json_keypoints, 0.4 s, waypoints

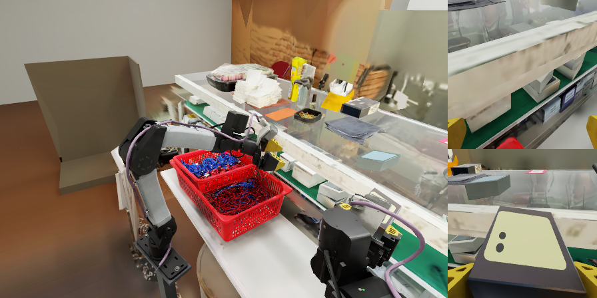R 254 -161 184, 100 -6 -4, -6 -100 -2, 68. L 399 154 152, 59 -77 -26, -79 -61 1, 93. Camera -244 -212 579, 62 61 -49, 70 -72 0
{"right": {"points": [134.8, -153.3, 189.1, 257.3, -116.9, 184.5, 251.6, -205.1, 183.0]}, "left": {"points": [329.1, 246.4, 182.4, 354.4, 119.5, 152.6, 444.4, 188.6, 150.9]}}

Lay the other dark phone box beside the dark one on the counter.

{"right": {"points": [188.6, -152.0, 263.7, 310.7, -146.4, 261.1, 303.7, -192.8, 258.5]}, "left": {"points": [329.0, 246.6, 182.4, 353.8, 119.4, 152.8, 444.5, 188.7, 151.1]}}
